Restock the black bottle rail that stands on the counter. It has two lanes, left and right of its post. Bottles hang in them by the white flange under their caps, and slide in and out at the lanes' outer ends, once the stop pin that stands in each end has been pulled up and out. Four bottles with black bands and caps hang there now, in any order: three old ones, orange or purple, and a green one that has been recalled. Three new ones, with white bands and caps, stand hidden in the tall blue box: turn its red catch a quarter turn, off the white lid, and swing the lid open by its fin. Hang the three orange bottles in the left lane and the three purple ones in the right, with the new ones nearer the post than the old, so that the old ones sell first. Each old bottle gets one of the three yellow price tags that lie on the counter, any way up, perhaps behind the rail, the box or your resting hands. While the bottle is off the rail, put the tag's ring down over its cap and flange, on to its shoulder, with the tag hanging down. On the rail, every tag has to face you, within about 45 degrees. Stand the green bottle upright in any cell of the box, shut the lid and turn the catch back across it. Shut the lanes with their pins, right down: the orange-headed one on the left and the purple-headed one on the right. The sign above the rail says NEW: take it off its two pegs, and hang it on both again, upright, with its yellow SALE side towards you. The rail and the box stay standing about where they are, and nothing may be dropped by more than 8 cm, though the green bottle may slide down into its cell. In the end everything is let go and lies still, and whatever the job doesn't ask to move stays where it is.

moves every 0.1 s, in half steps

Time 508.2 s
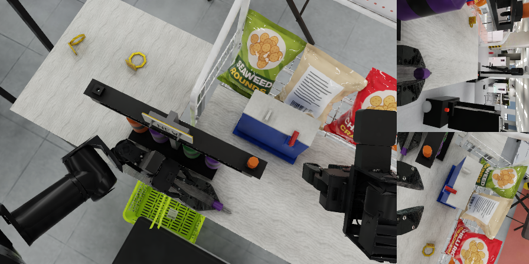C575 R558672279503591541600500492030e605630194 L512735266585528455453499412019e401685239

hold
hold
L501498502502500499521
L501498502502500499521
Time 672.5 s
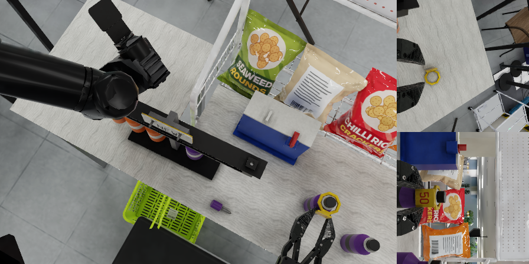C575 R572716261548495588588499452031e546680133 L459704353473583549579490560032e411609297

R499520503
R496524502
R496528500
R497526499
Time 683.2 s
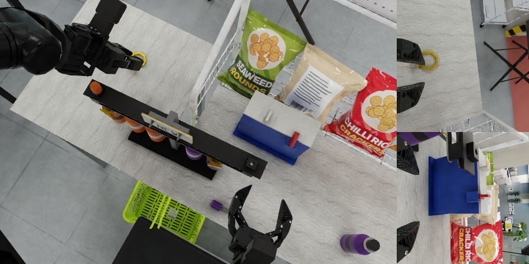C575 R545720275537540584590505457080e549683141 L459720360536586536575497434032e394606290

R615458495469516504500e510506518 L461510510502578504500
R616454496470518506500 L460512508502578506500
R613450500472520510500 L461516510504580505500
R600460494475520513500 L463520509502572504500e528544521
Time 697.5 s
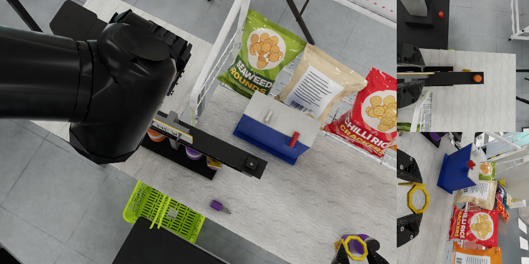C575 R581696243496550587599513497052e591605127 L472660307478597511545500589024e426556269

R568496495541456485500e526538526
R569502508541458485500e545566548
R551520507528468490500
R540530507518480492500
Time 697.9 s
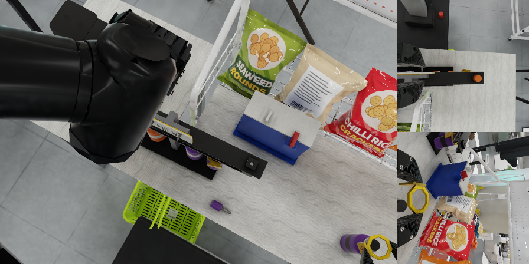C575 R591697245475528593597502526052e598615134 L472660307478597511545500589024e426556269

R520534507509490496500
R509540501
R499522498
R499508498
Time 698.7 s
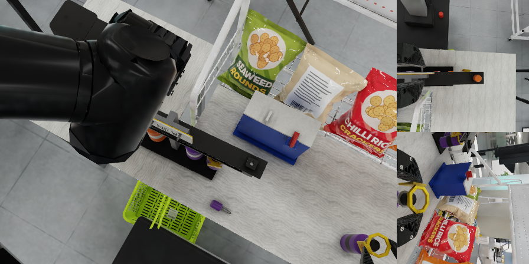C575 R593703245472526593596500529052e600622139 L472660307478597511545500589024e426556269

R498498501
hold
hold
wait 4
R502514499
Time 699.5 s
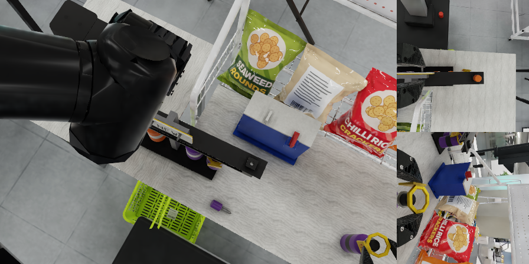C575 R593703245472525593596500528052e600623140 L472660307478597511545500589024e426556269

R504526498499500498500
R498536496
R497536497
R497540497
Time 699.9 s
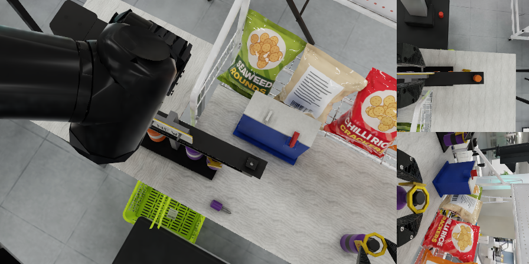C575 R594709245473525593596499528052e601627143 L472660307478597511545500589024e426556269

R497542497
R498542496
R499542498
R499528498498500501490
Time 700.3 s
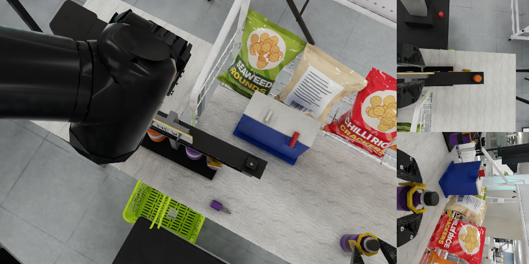C575 R594716245472525593596499529052e602633147 L472660307478597511545500589024e426556269

R499512498500500500504
hold
R497504499
R499504498
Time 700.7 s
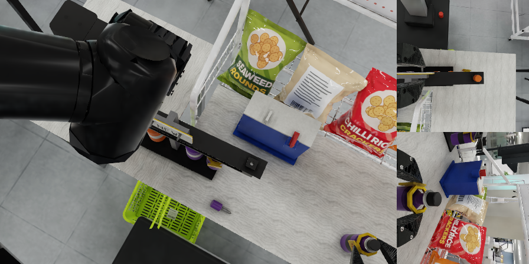C575 R594716245473525593596499529052e602634148 L472660307478597511545500589024e426556269

hold
hold
hold
hold
R498500501498500501518
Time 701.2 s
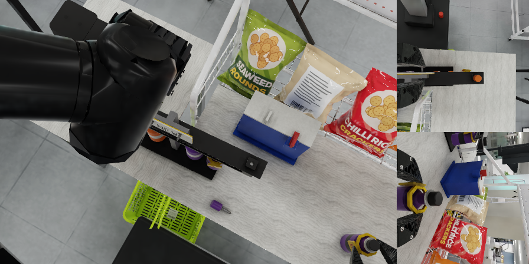C575 R594717245473526593596499529053e602633148 L472660307478597511545500589024e426556269

R498500501500500500518
R508482477500500500514
R515470453500500500506
R521468443503506503500
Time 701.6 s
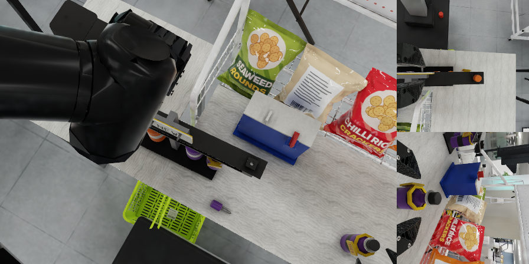C575 R596712239473524593596499528069e602631145 L472660307478597511545500589024e426556269

R518472445507510506500
R510492457514526512505
R506506467522542517505
R480522478519540520500
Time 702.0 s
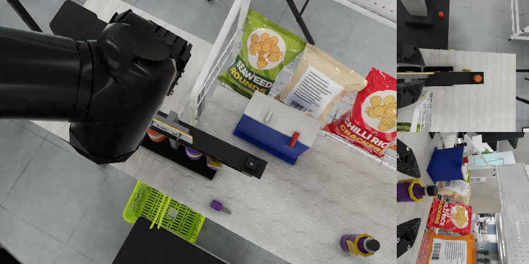C575 R599709232494509599600505505072e600638146 L472660307478597511545500589024e426556269

R472528481515536515500
R470524491513538510500
R470522495510538509500e464564487
R468526501511550506500e451570477
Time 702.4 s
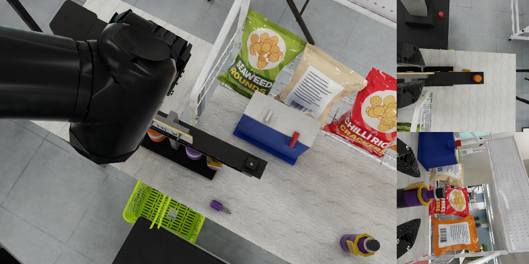C575 R594714230523501597597512477073e594653147 L472660307478597511545500589024e426556269

R462530503511560506500
R456534514505570502500
R457538521497574499500
R471532528491568495500e403584491
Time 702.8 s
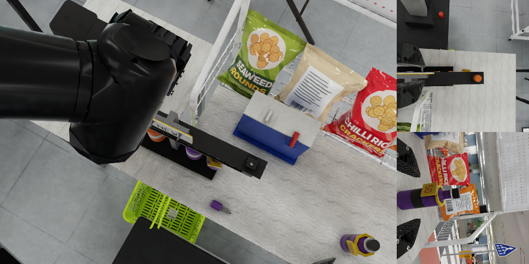C575 R586723233567500574574511434073e579670146 L472660307478597511545500589024e426556269

R485528530483560492500e394574491
R507518517483544492500
R512508512487528495500
R509502507494514496500e474512496
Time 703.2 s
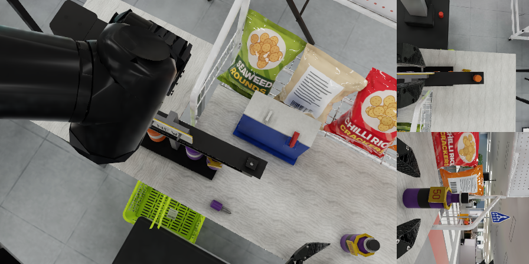C575 R585727237584503553553500415073e566680146 L472660307478597511545500589024e426556269

hold
hold
hold
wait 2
R518506512
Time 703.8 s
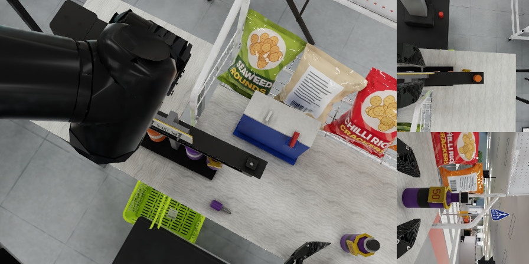C575 R586727237585503553553500415073e564680146 L472660307478597511545500589024e426556269

R533512521
R549510527e487506499
R553506532e481506495
R548506516
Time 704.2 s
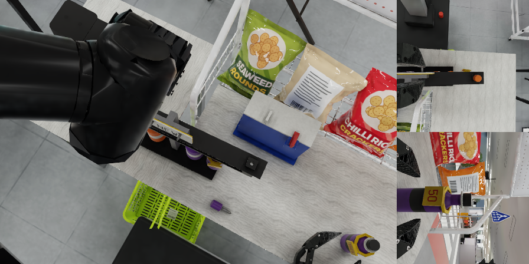C575 R595729243585503553553500415073e562682146 L472660307478597511545500589024e426556269

R536502513
R517500510500500500463
R508498503500500500463e479504485
R503500501498500501469e476504484
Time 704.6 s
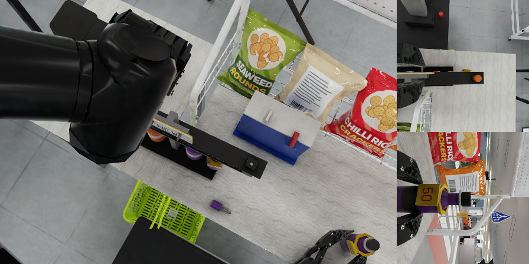C575 R598729245585503553553500415047e561682146 L472660307478597511545500589024e426556269

R501502493499502503486
R501502497500500500491
R501502497500500500491
R502502499500500500491
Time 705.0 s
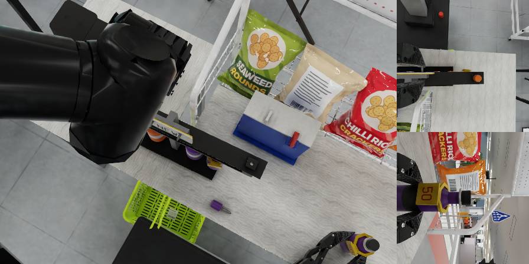C575 R598729245585503553553500415045e561682145 L472660307478597511545500589024e426556269

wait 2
R499478498500498500490
R497454499500494500490
R490446507502482499490
R485454511502472499490e530462457
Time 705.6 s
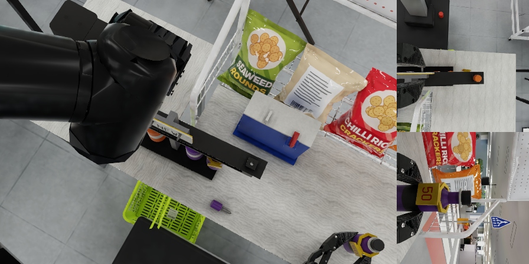C575 R597722245580503560560499420045e565677141 L472660307478597511545500589024e426556269

R454466524500462500490e524464464
R431468536502458499490
R405474558503456501490
R390480569503456501490
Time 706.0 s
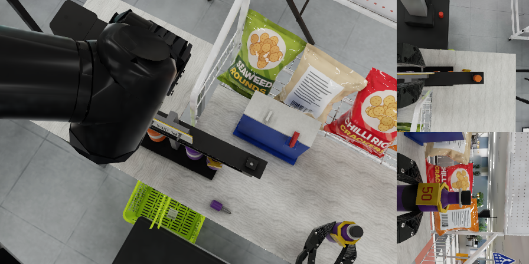C575 R581718254558504581581499442045e569673137 L472660307478597511545500589024e426556269

R383484578504460498490
R386490579504464498490
R385500582503464501490e473534529
R390506584503464501490e468536533
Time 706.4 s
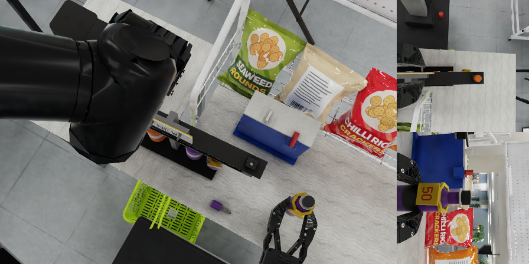C575 R557719270534505594594500466045e567677142 L472660307478597511545500589024e426556269

R407510577504470498490
R418512572504472498490
R437508551502482499490
R458498533502494499490
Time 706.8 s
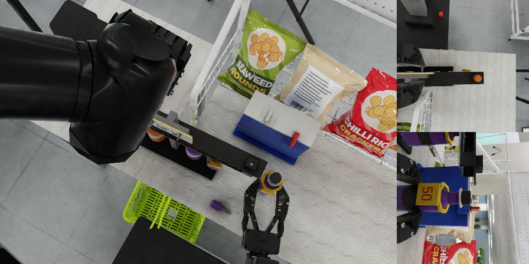C575 R543722282519504598598500481045e563683150 L472660307478597511545500589024e426556269

R474492515
R490490507
R497492503
R497490503
R497490503
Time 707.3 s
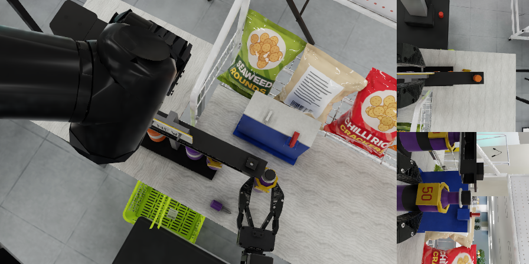C575 R540722283518504598598499482045e561684151 L472660307478597511545500589024e426556269

R499492503
R498494501
hold
hold
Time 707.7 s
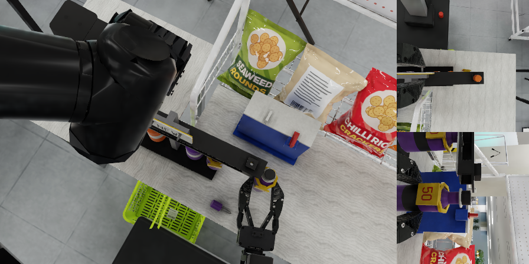C575 R540721283518503598598500482045e561684151 L472660307478597511545500589024e426556269

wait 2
R495500504
R490500507503500501490
R489502509
R490504507
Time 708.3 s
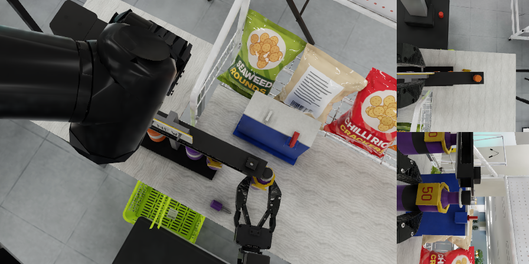C575 R538721285518502598598500482045e560685152 L472660307478597511545500589024e426556269

R488502507
R486502508
R486502508
R488504507
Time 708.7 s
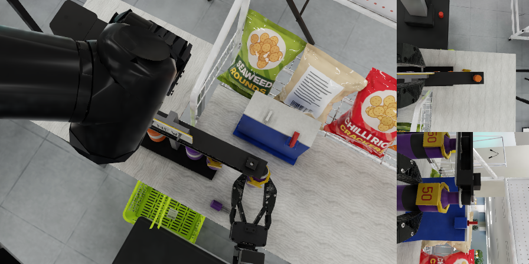C575 R536721286518502598598501482045e558686153 L472660307478597511545500589024e426556269

R487504505
R493502503
R493502503
R490502507
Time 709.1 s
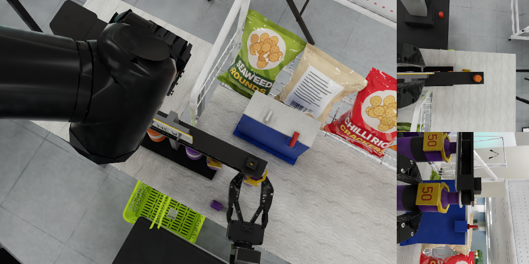C575 R534721287518502598598500482045e557686154 L472660307478597511545500589024e426556269

R486502508
R486504508
R487502505
R493502503
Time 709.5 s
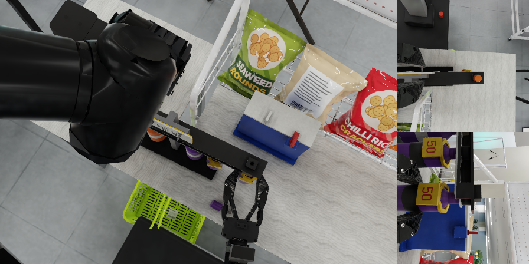C575 R531721288518502598598500482045e555687155 L472660307478597511545500589024e426556269

R496502502
hold
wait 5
R486502508
R473502514
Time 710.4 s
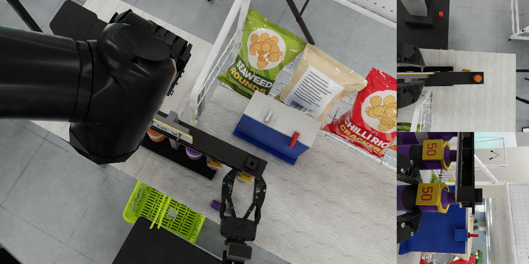C575 R529721289518502598598500482045e554688156 L472660307478597511545500589024e426556269

R469500515
R477502512
R487502505
R496502502
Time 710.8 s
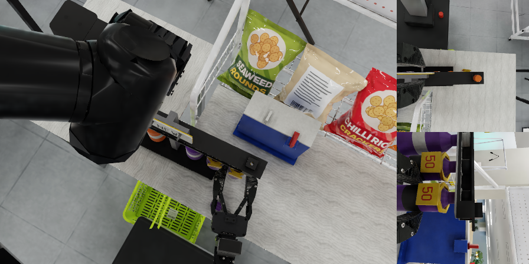C575 R525721291518502598598500482045e551689158 L472660307478597511545500589024e426556269

hold
hold
hold
R500502500502500499514
R500500500502500499514
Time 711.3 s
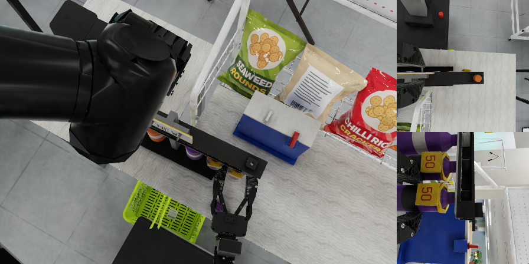C575 R525721291518501598598500482050e551689158 L472660307478597511545500589024e426556269

R495502474500500500512
R491502447500500500506
R486506436491490495500
R488504440483482492500
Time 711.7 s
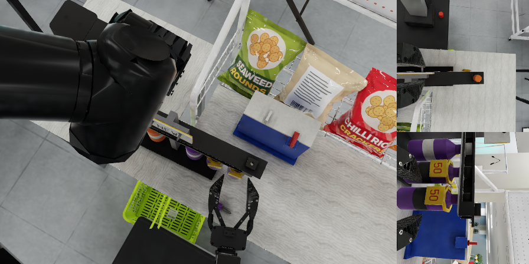C575 R524721282514504599599497486058e557685152 L472660307478597511545500589024e426556269

R492498445470466487487
R487496445457450481487
R491486454452444479490
R490478465451442477500
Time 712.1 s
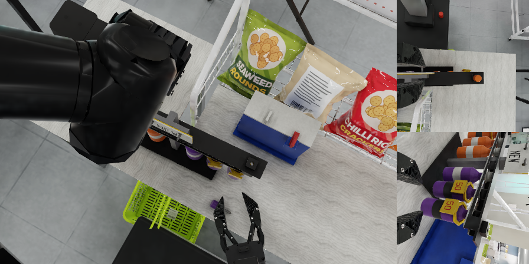C575 R520724271481538591596486525047e579670147 L472660307478597511545500589024e426556269

R490476476454442478500
R493480483454444478500e557468567
R495488493455446476500e533500603
R494492501457446475500
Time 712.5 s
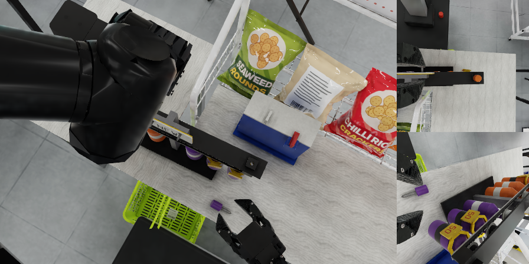C575 R517724264458572555573491568046e591663163 L472660307478597511545500589024e426556269

R492502508463450474500
R495514509467454475500
R496520506477466482500
R501516508486478487500
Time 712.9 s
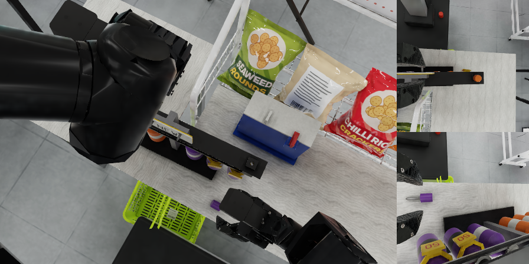C575 R515726264457587525549499587046e593661188 L472660307478597511545500589024e426556269

R503512501491490495500
R504504505
R503504501
R503504501
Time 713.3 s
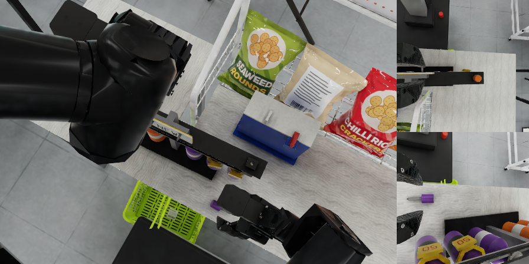C575 R515727264458588522547500588046e593659192 L472660307478597511545500589024e426556269

hold
hold
hold
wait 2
R491518504
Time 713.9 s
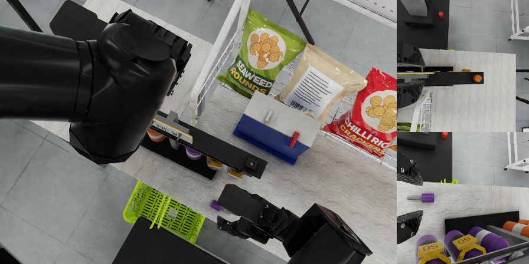C575 R515728265458588522547500588046e593659192 L472660307478597511545500589024e426556269

R484536509499498498500
R479542507
R481538506
R485530506
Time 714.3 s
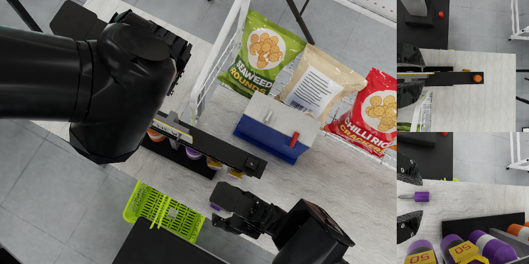C575 R512735266458588521546500589046e590662195 L472660307478597511545500589024e426556269

R484528504
R491516504501500502464
R496506500501500502464
R500502500500500500472
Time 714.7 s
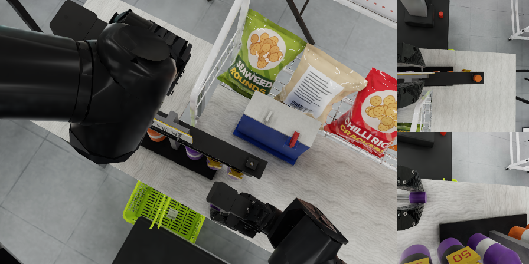C575 R511738267458588522546500589020e589663195 L472660307478597511545500589024e426556269

R500500500500500500488
R500500500500500500491
R500500500500500500491
R498474501500500500491
R498448501503500501490
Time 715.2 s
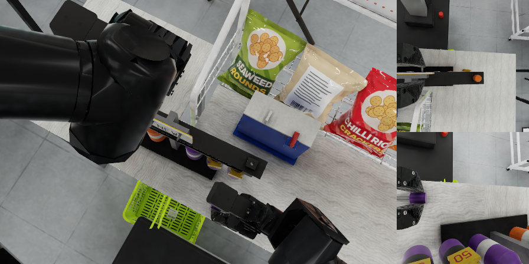C575 R511735266458588521546501589019e590662194 L472660307478597511545500589024e426556269

R494410511512498517490
R493390514517498530490
R502384514518500538490
R502384510519500544490
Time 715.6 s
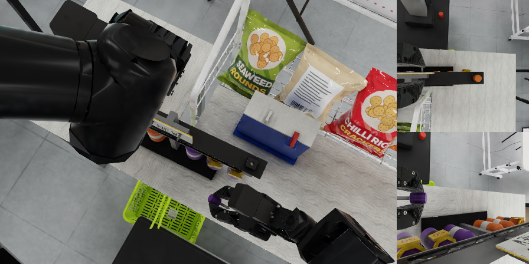C575 R509713268438573529544501590019e596657184 L472660307478597511545500589024e426556269

R515388511520500546490
R519390509518500547490
R532398515518502547490
R536402517519502549490
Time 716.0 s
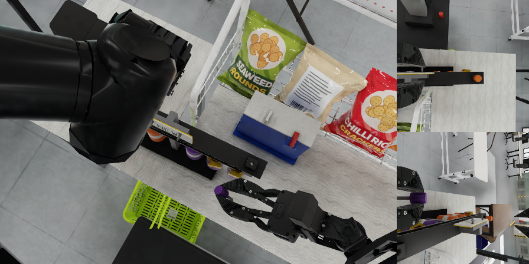C575 R512690271417542537542504591019e600653169 L472660307478597511545500589024e426556269

R545414524518500553490e484520463
R550422531521500554490e473544483
R556448546526502556490
R558468556528502555490
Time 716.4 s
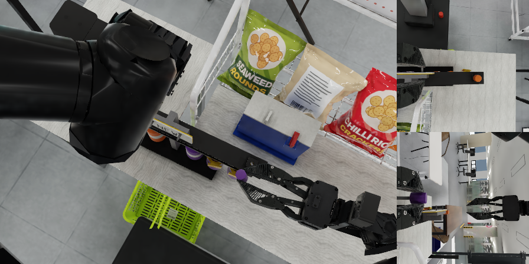C575 R521675277408499538538503592019e594661168 L472660307478597511545500589024e426556269

R550502557523504544490
R541516554521504534490
R524526536512504519490
R513530521505504507490
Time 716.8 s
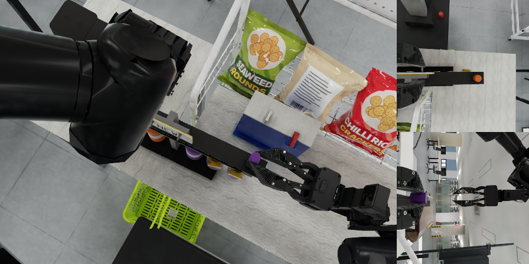C575 R528678285411476538539500592019e582674177 L472660307478597511545500589024e426556269

R507514506
R502502504
R501496502
R501496502
R501496502
R500496500
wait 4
R502510499
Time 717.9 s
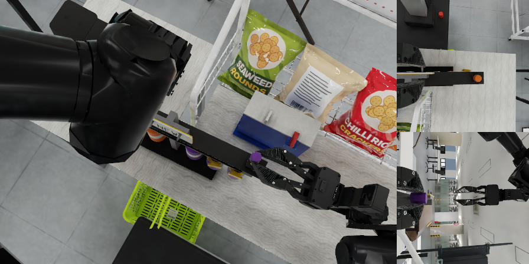C575 R528680285411476538539499592019e581676179 L472660307478597511545500589024e426556269

R502522499
R502532499
R500534500
R497542499
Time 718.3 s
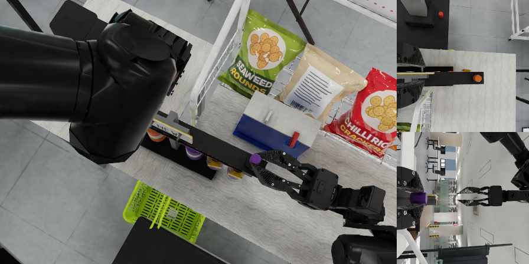C575 R529685285411475538539498592019e579677180 L472660307478597511545500589024e426556269

R500548500
R500532500
R500514500
hold
